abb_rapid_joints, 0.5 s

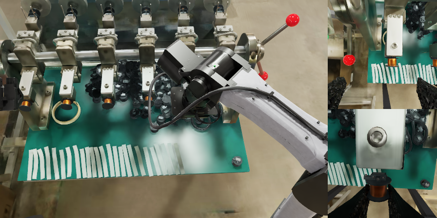R joints 44 98 101 -79 9 42, 275 -78 213, 27 6 -96, 1 -100 -6, 26. L joints 12 78 98 -84 7 10, 276 351 296, 45 -2 -89, 1 -100 2, 94. Camera -76 4 841, 49 -3 -87, -5 -100 1
T_ROB_R: MoveAbsJ [43.7,98.3,101.4,-78.9,8.7,42.5], vmax, fine, tool0;
T_ROB_R: g_MoveTo 25.7;
T_ROB_L: MoveAbsJ [12.0,77.5,98.2,-84.3,6.8,9.5], vmax, fine, tool0;
T_ROB_L: g_MoveTo 94.0;

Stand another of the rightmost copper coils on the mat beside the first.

T_ROB_R: MoveAbsJ [43.9,97.3,101.9,-81.2,8.0,43.3], vmax, fine, tool0;
T_ROB_R: g_MoveTo 14.6;
